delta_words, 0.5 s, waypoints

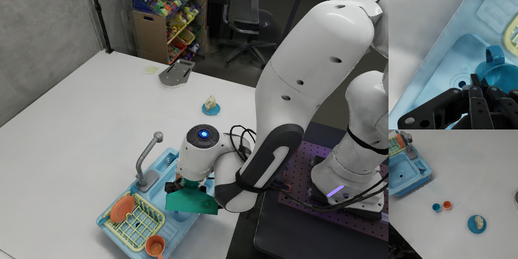R -38 727 317, -17 99 1, -99 -17 4, 5. Camera 884, 0 76 65, 100 0 0

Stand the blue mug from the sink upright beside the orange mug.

R left 4 up 5 near 65 ccw 13 close 5
